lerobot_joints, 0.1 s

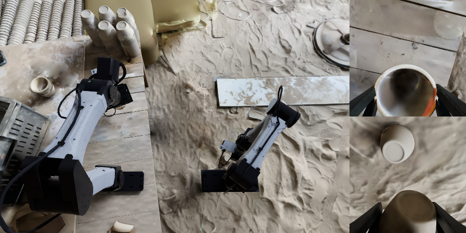R joints -38 179 56 34 12 -102, 137 -362 133, -12 -17 -98, 90 -44 -4, 59. L joints -5 80 54 -48 -8 -26, 288 209 585, 29 11 -95, 38 -92 1, 68. Camera -4 -2 1294, 30 0 -95, -1 -100 0
{"right_j1.pos": -38.0, "right_j2.pos": 179.1, "right_j3.pos": 55.8, "right_j4.pos": 33.9, "right_j5.pos": 11.9, "right_j6.pos": -102.1, "right_grip.pos": 60, "left_j1.pos": -4.9, "left_j2.pos": 79.6, "left_j3.pos": 54.3, "left_j4.pos": -48.4, "left_j5.pos": -7.8, "left_j6.pos": -26.2, "left_grip.pos": 69}

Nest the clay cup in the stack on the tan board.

{"right_j1.pos": -34.4, "right_j2.pos": 171.2, "right_j3.pos": 46.4, "right_j4.pos": 37.9, "right_j5.pos": 6.2, "right_j6.pos": -87.6, "right_grip.pos": 57, "left_j1.pos": 0.9, "left_j2.pos": 81.7, "left_j3.pos": 59.7, "left_j4.pos": -51.7, "left_j5.pos": -9.7, "left_j6.pos": -29.0, "left_grip.pos": 67}
